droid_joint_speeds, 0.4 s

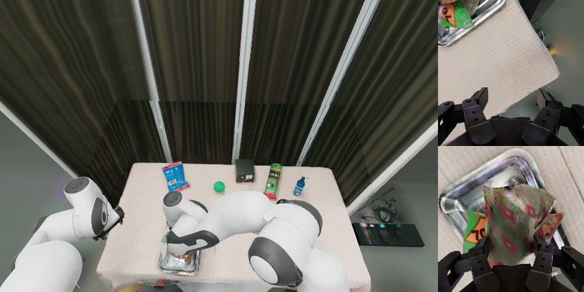R joints 30 26 24 -121 -17 143 46, 339 217 85, 0 0 -100, -43 -90 1, 56. L joints 8 -30 32 -157 20 130 99, 285 478 219, 0 0 -100, -86 51 0, 68. Camera -58 32 1149, 67 5 -74, 9 -100 2

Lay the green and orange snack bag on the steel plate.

[0.02, 0.06, -0.03, 0.00, -0.04, 0.05, 0.03, 0.34, 0.00, 0.00, 0.00, 0.00, 0.00, 0.00, 0.00, 0.20]
